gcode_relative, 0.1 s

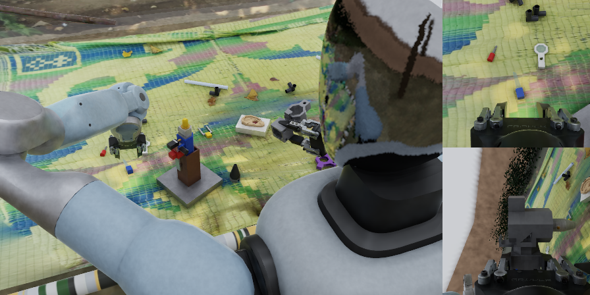R 480 -140 226, 83 53 -15, 2 -29 -96, 43. L 650 241 99, 45 3 -89, -9 -99 -8, 48. Camera -243 272 883, 71 -24 -66, -32 -95 0

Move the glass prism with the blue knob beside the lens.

T1 G91 G1 X0.0 Y0.0 Z0.0 A0.0 B0.0 C0.0 S0.0
T2 G91 G1 X-0.3 Y0.0 Z-3.3 A-1.1 B0.3 C3.3 S48.2
